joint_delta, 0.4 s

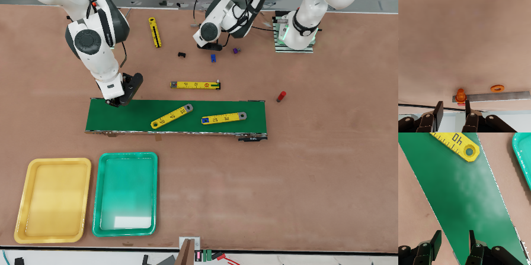R joints 56 1 -27 -135 -1 136 -34, 436 -278 162, 0 0 -100, 90 -43 0, 43. L joints -60 23 -16 -135 -46 127 -30, -48 96 38, -70 10 -70, -13 -99 -2, 35. Camera 865 19 1036, -32 1 -95, -1 100 1

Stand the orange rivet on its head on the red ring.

L497535487508467528522501
